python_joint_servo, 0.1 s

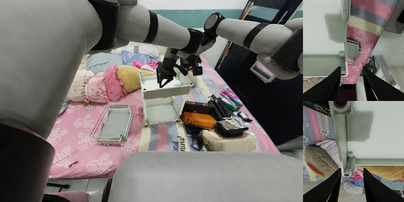R joints -78 23 -54 -56 -80 -70 -23, 625 -136 448, 32 8 -94, -22 97 1, 36. L joints -97 7 -85 -79 14 74 -83, 487 18 448, -7 28 -96, -98 -22 1, 36. Torso joints 488. Base. Camera 65 61 761, 69 0 -72, 1 -100 0
right.servo_j([-1.355, 0.408, -0.945, -0.972, -1.398, -1.218, -0.402])
right.gripper.move(0.036)
left.servo_j([-1.690, 0.114, -1.479, -1.372, 0.239, 1.294, -1.445])
left.gripper.move(0.036)
torso.move(0.488)
base.move(0.000, 0.000, 0.000)

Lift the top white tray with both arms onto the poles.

right.servo_j([-1.380, 0.461, -0.987, -1.021, -1.310, -1.204, -0.446])
left.servo_j([-1.727, 0.135, -1.480, -1.417, 0.256, 1.306, -1.438])
